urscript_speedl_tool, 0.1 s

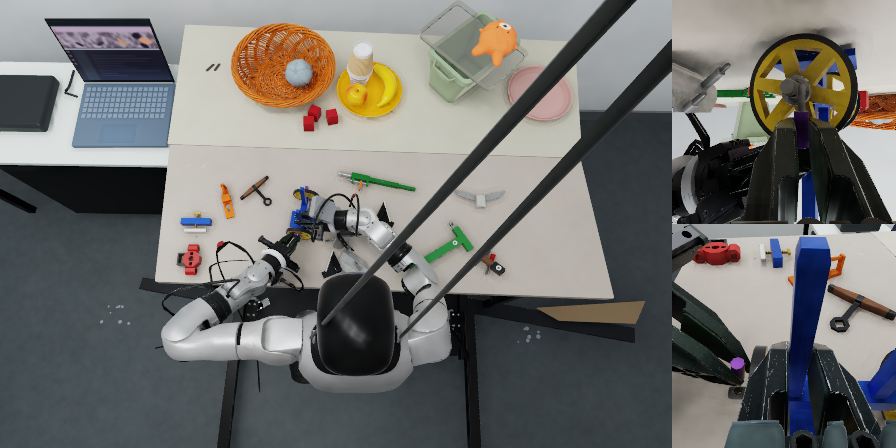R -85 970 329, -92 35 14, 14 -1 99, 10. L -94 988 289, 44 51 74, -86 -1 51, 7. Camera 1046, 1 95 31, 100 -1 0

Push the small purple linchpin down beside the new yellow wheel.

speedl(in_tool([-0.001, -0.001, -0.006, 0.00, 0.00, 0.00]), a=5) # right
rq_move(255) # right
speedl(in_tool([0.000, 0.000, 0.000, -0.03, -0.01, 0.00]), a=5) # left
rq_move(255) # left
